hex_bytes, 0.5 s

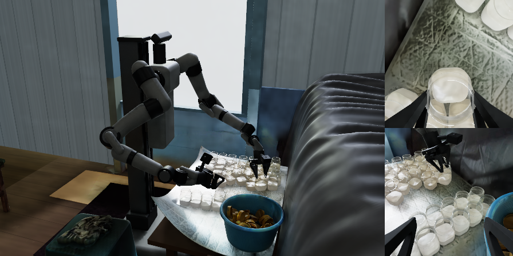R 109 745 1410, 74 27 61, 64 0 -77, 74. L 357 866 1644, 8 92 -39, -98 0 -20, 45. Base. Camera 978, 0 34 94, 100 0 0

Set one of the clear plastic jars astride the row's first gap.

8008008008008008002DEBB093E72C7E07FB7FD90B800800800
